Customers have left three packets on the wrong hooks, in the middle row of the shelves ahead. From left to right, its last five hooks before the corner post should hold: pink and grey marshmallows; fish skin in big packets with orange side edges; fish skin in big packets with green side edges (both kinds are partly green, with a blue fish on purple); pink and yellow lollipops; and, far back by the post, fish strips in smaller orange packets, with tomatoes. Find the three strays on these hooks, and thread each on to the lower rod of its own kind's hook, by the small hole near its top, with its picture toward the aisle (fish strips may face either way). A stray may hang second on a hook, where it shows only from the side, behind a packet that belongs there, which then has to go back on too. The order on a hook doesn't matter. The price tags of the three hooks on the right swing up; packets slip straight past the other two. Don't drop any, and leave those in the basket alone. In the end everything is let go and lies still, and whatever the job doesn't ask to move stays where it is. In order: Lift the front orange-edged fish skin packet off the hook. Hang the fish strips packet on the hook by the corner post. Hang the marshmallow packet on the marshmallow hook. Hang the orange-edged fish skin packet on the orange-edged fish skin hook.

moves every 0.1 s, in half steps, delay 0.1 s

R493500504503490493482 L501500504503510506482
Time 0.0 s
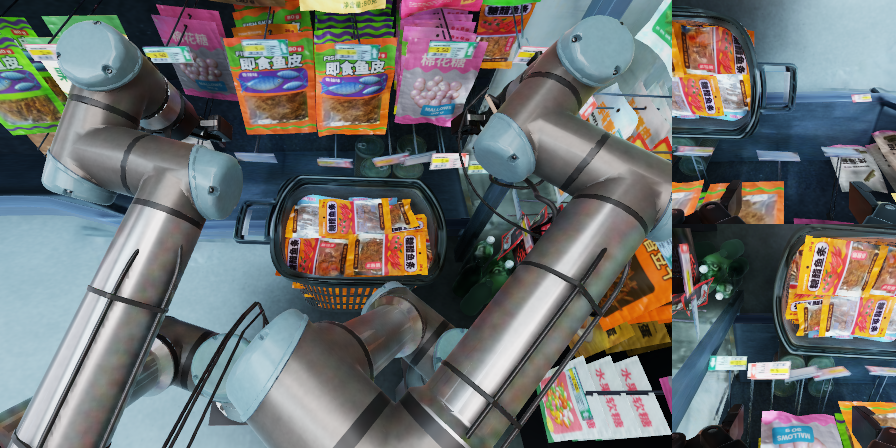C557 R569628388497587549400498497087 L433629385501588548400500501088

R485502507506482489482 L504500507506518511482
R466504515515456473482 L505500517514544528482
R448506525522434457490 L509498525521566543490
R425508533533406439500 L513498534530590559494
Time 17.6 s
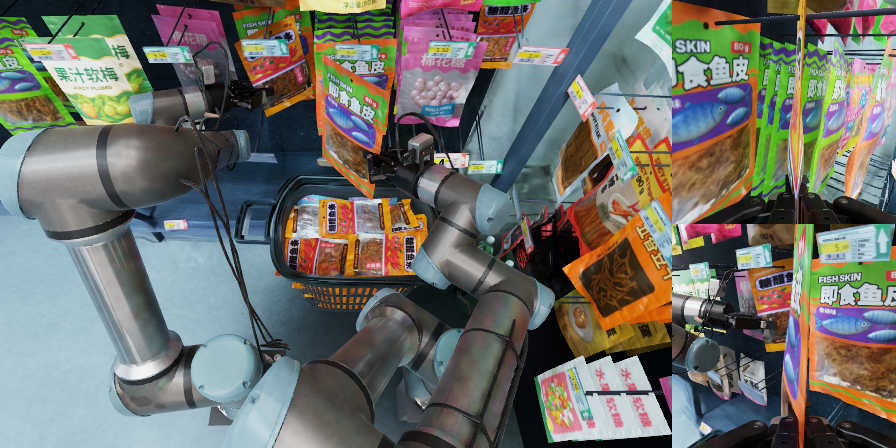C557 R515648398439531573578507563003 L458652455584521551554488417004

L499496433
L501496431
L501496431
L499496433
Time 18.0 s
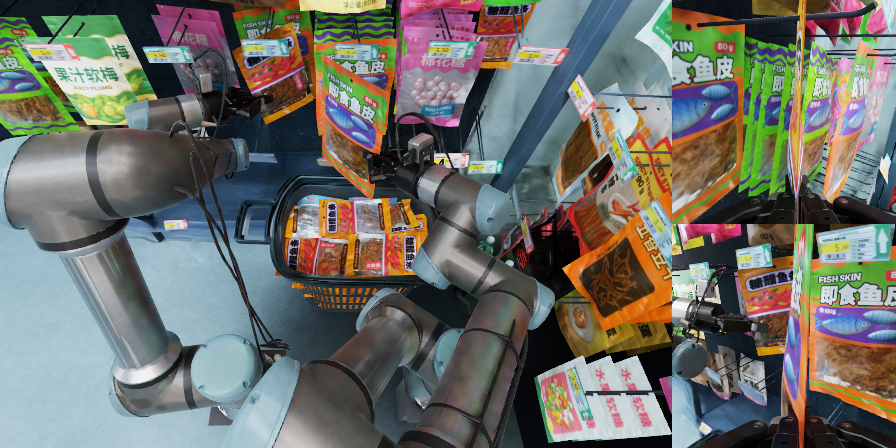C557 R515648398439531573578507563003 L458652447584521551554488417004

L498494439
L500492447
L499490455
L500490459
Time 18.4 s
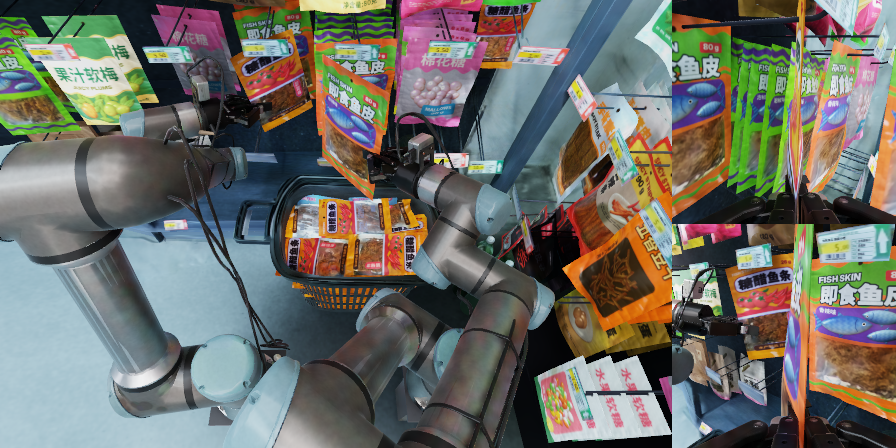C557 R515648398439531573578507563003 L458651440584521551554488417004

L499488462
L499486462
L499488464
L499490465
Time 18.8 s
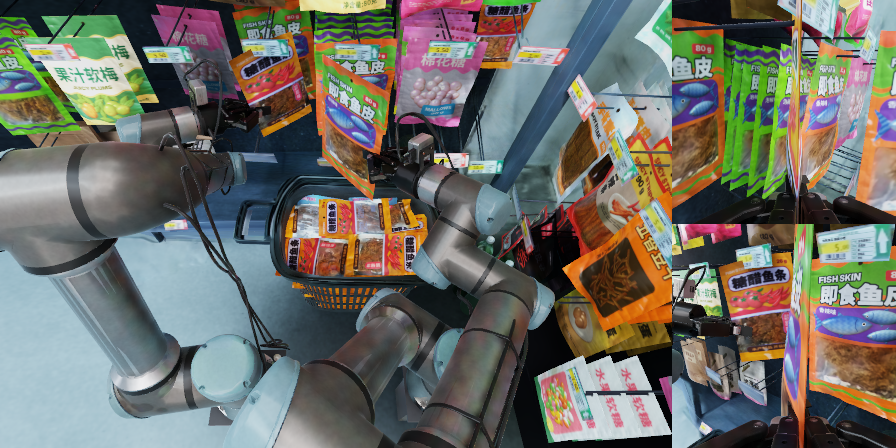C557 R515648398439531573578507563003 L458650435583521551554488417004

L499494451
L499498435
L499504411
L499508390
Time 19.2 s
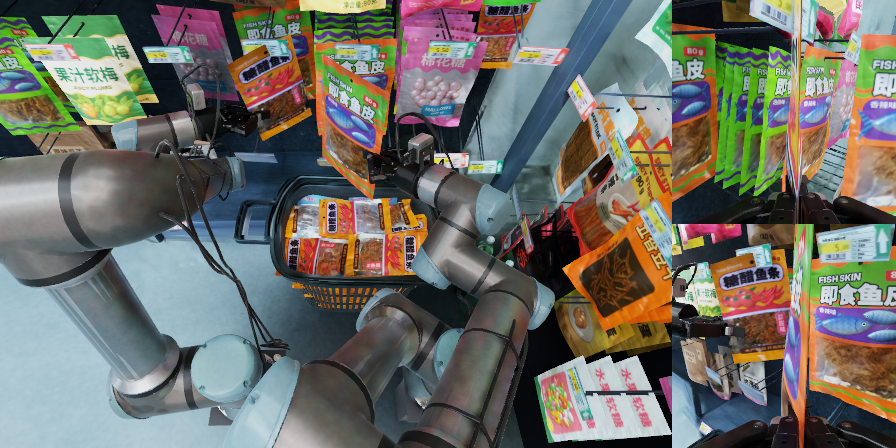C557 R515648398439531573578507563003 L458650429584521551554488417004

L469510384
L440512383500498502497
R486500503500498502497 L388508406499496506497
R471500506501494504497 L347504426500492508497
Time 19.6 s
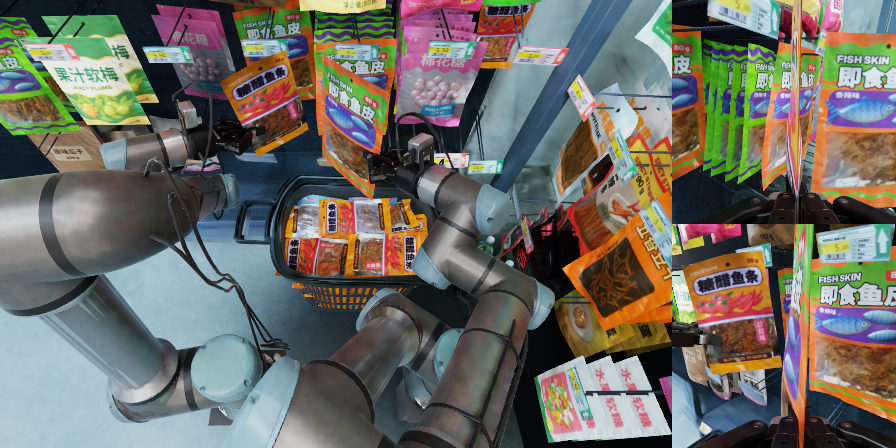C557 R515648398439531573578507563003 L454651416583521551554488417004

R435502511501486506497 L312498445500490510497
R405506515502478508497 L291494455500488510497
R361508521502468512497 L280490462500488510497
R326510528505462515497 L275488465500488510497
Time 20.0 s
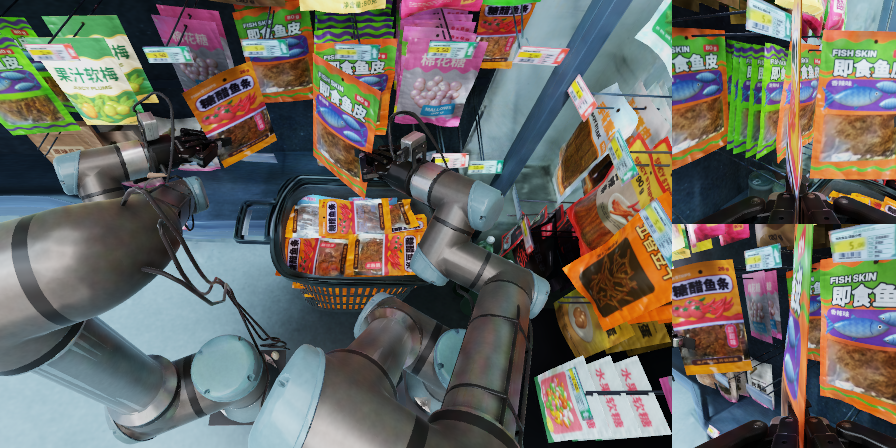C557 R507649400433529569573509567003 L431651410580526554558491419004

R318508538505460515497 L310490468500490508497
R320510548505460515497 L342490472499492506497
R340512566503464514497 L392492478501494504497
R359514583500470510497 L434492485
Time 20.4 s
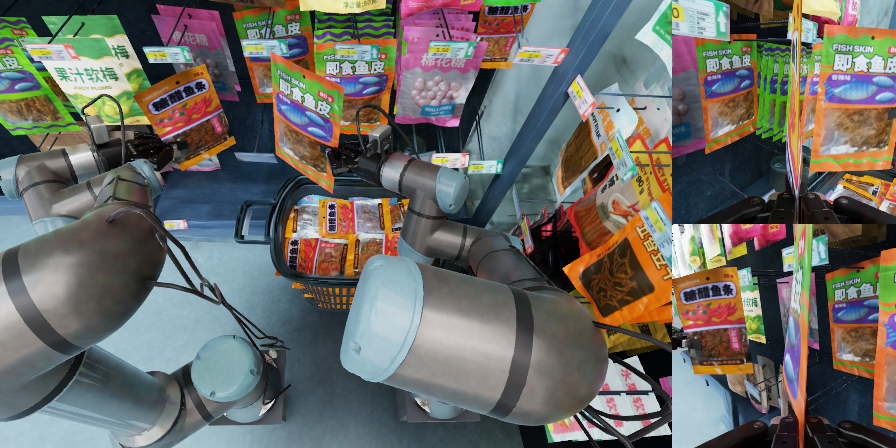C557 R486649405421523557561512579003 L409650407577529557562492422003

R390512591500476508497 L464496493
R412512593499482504497 L481498496
R436508578498486502497 L490500500
R454506564500490502497 L494500499
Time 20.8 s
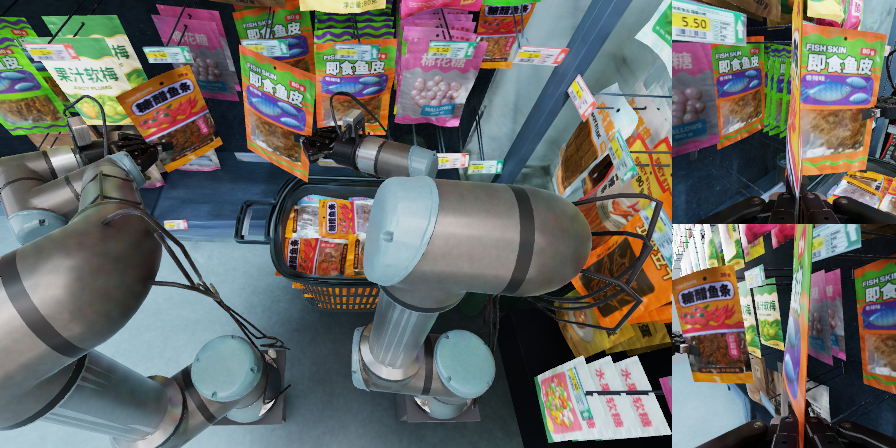C557 R474651414416521550553514584003 L405650406576529558562493422003

R472504542500494500497
R483502526
R491500514
R495500507
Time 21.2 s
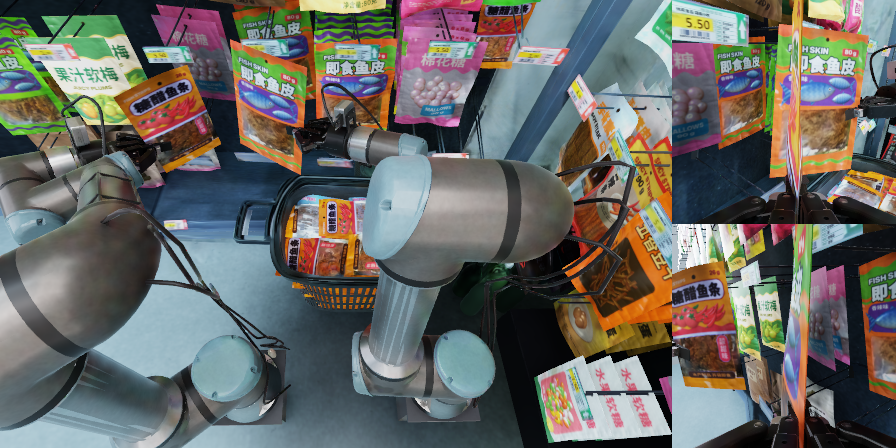C557 R470651420414521547550514585003 L405650405576529558562493422003

R496500503
hold
hold
hold
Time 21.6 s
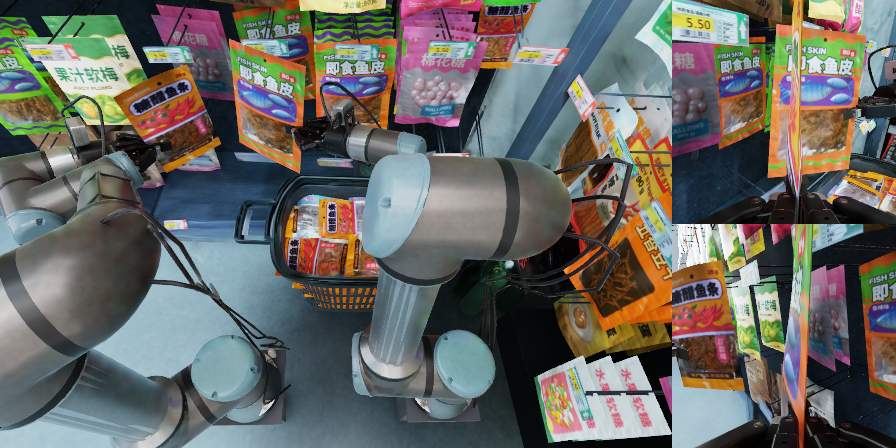C557 R469651421414521547550514585003 L405650405576529558562493422003

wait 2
R503500516500494500497
R506498529500488500497
R507498544500482502497
R508498553500478502497
R508498551500484502497
R505498548500488500497
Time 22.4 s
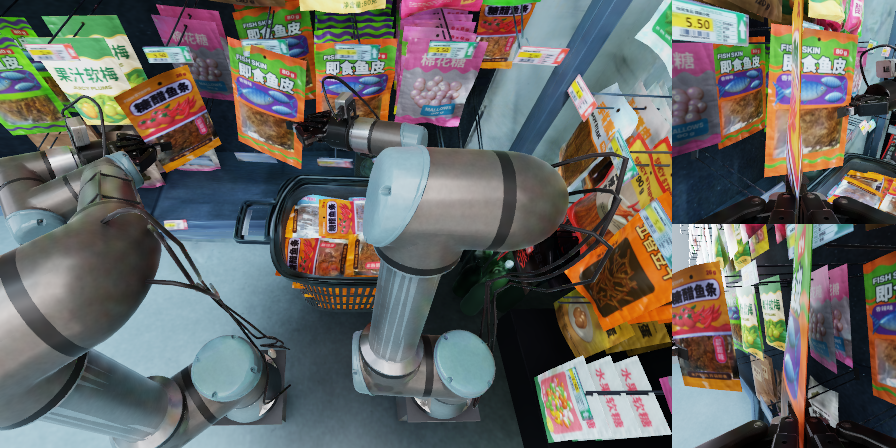C557 R470651426411521540543514589003 L405650405576529558562493422003

R504500542500494500497
R503500536
R502502532
R502504530
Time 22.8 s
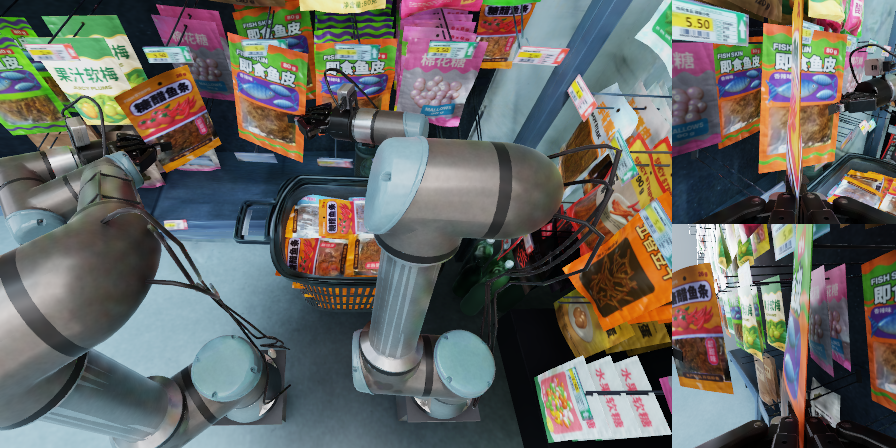C557 R470651431410521538541514590003 L405650405576529558562493422003

R502508530
R502510530
R500508522
R501506516
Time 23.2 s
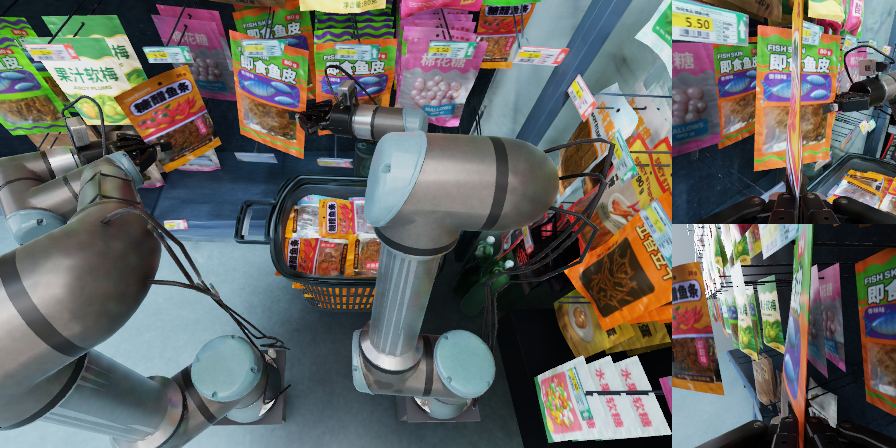C557 R470652434410521538541514590003 L405650405576529558562493422003

R500502508
R499502504
hold
hold
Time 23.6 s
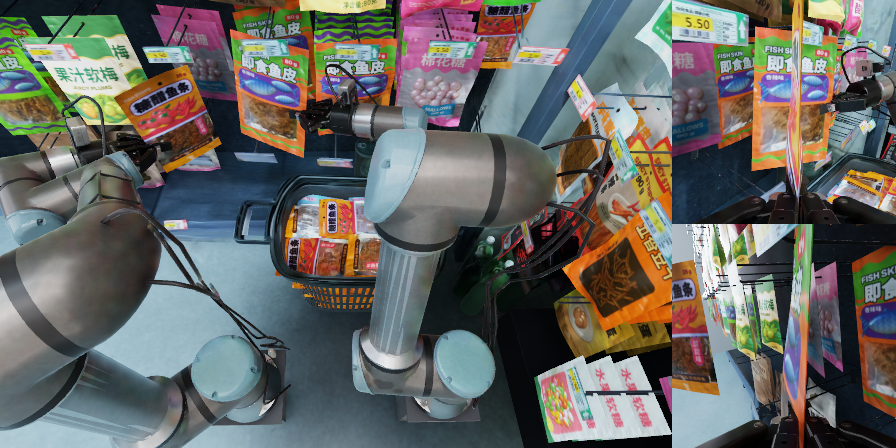C557 R470653436410521538541514590003 L405650405576529558562493422003

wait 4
R501500514500502500497
R499500527500506500497
R497502545500510500497
R495502558500512500497
R493502567500514500497
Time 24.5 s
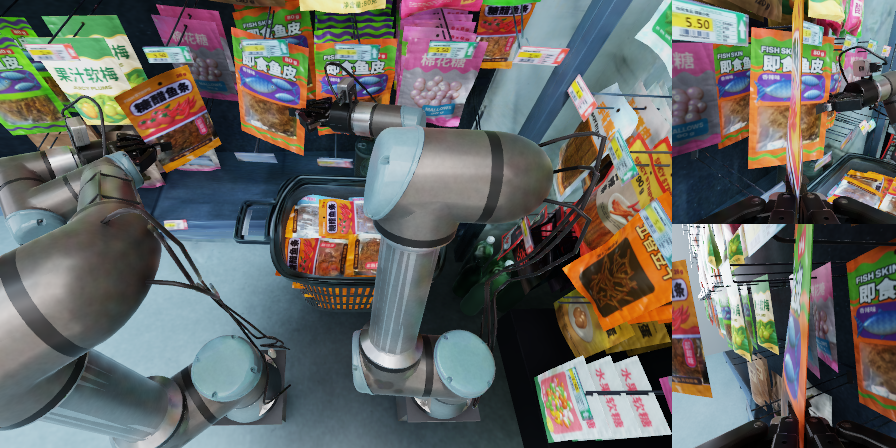C557 R470653438411521540543514589003 L405650405576529558562493422003

R494502571500514500497
R494502562500510500497
R497502556500506500497
R498502539500504500529
